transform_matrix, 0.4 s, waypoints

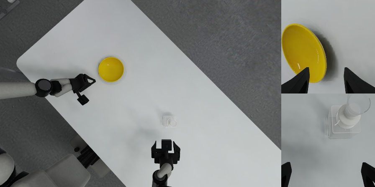R 425 -199 157, 43 36 -83, 73 -67 8, 82. L 351 288 99, 52 -22 -82, -78 25 -57, 41. Camera 463 14 960, 5 6 -100, 74 -68 0
right matrix: 0.526 0.734 0.429 0.425 0.644 -0.673 0.364 -0.199 0.556 0.085 -0.827 0.157; gripper: 0.082
left matrix: -0.332 -0.784 0.525 0.351 -0.942 0.251 -0.223 0.288 0.043 -0.568 -0.822 0.099; gripper: 0.041

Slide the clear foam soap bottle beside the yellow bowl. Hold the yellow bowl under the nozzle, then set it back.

right matrix: 0.585 0.565 0.582 0.465 0.401 -0.825 0.397 -0.200 0.705 0.001 -0.709 0.132; gripper: 0.075
left matrix: -0.421 -0.643 0.640 0.366 -0.907 0.295 -0.300 0.329 0.004 -0.707 -0.708 0.082; gripper: 0.030
